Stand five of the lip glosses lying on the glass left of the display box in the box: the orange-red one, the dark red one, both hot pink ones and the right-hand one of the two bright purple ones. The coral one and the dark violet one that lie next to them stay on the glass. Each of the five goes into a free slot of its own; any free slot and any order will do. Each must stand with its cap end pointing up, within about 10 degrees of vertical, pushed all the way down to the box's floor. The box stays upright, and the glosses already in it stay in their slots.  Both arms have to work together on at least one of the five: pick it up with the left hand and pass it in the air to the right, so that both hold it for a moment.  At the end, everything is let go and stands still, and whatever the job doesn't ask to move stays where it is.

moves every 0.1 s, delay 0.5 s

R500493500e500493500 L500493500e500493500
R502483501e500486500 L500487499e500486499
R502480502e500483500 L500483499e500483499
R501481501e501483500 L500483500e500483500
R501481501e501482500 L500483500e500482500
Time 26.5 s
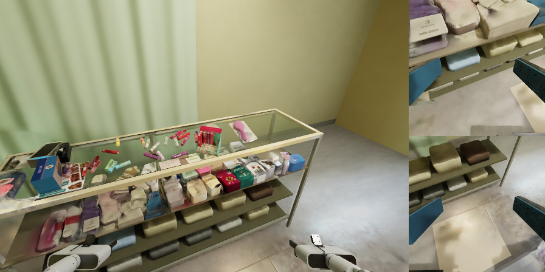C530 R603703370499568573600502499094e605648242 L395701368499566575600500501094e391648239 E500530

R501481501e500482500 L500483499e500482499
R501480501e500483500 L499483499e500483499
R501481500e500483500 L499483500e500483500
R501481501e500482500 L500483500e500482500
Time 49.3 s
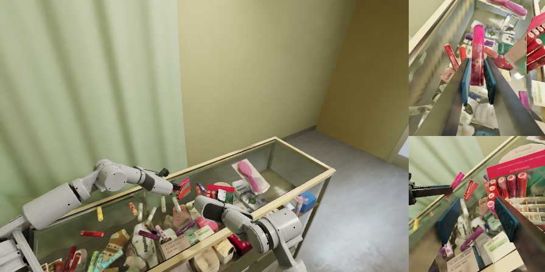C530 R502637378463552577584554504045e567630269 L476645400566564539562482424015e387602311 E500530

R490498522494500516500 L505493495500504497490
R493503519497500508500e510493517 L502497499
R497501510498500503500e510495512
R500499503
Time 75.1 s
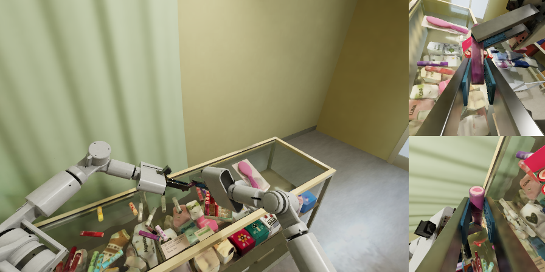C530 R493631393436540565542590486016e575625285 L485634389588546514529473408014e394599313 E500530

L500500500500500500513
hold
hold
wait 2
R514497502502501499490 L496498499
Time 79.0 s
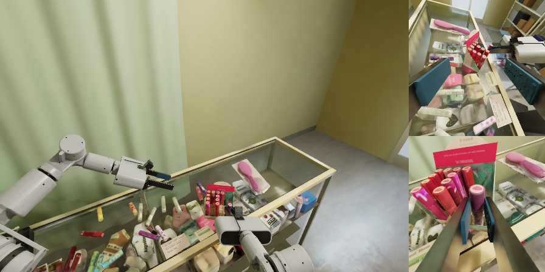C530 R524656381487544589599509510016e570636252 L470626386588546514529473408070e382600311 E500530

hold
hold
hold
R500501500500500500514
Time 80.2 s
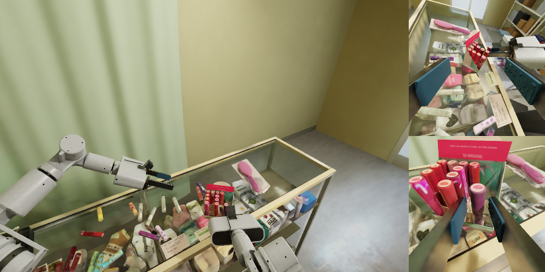C530 R522657381491545589599500510028e568635254 L470626386588546514529473408070e382600311 E500530

R501486484
R499479477
R497473473e509503497
R497479480500500501540e513503506
R499487489500500500540
R500494495500500500540
R500499499500500500540e504500504
R500500500500500499528e503500505
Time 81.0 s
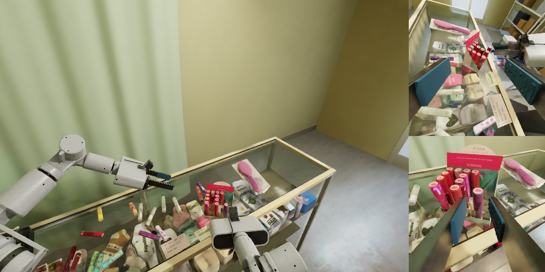C530 R521648372491545589599500510028e569635251 L470626386588546514529473408070e382600311 E500530

R500500500500500499515
hold
hold
hold
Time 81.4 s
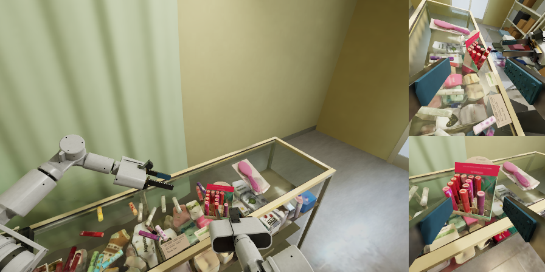C530 R521644369491545589600501510080e571636252 L470626386588546514529473408070e382600311 E500530

hold
hold
hold
hold
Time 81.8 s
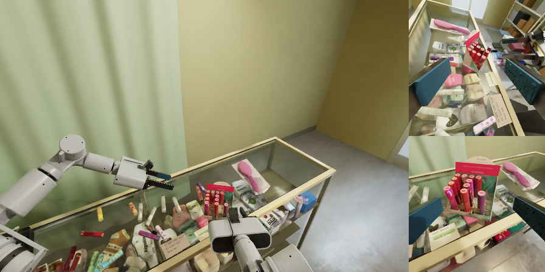C530 R521644369491545589600500510094e571636253 L470626386588546514529473408070e382600311 E500530

hold
hold
hold
hold
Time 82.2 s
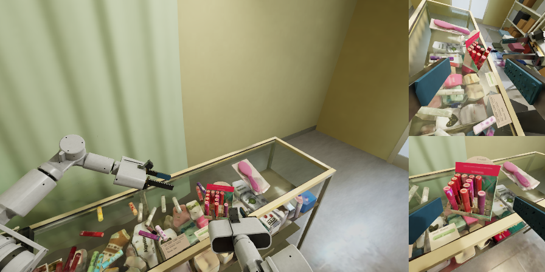C530 R521644369491545589600500510094e571636253 L470626386588546514529473408070e382600311 E500530

hold
hold
hold
hold
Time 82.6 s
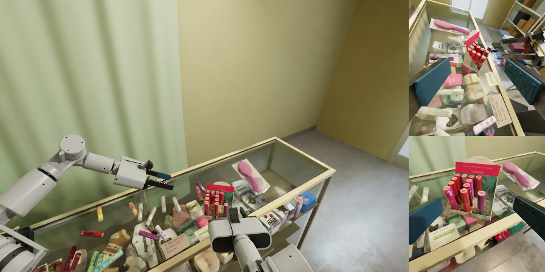C530 R521644369491545589600500510094e571636253 L470626386588546514529473408070e382600311 E500530

done
